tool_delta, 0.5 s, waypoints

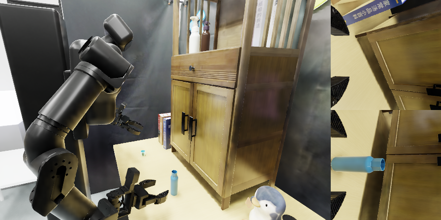R -19 552 627, 71 26 66, 68 -1 -73, 85. L -172 431 1028, 88 48 -6, -12 8 -99, 67. Camera 644, 0 27 96, 100 0 0

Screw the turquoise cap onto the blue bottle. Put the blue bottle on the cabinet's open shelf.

R499500509500500500501 L330514534550510467499
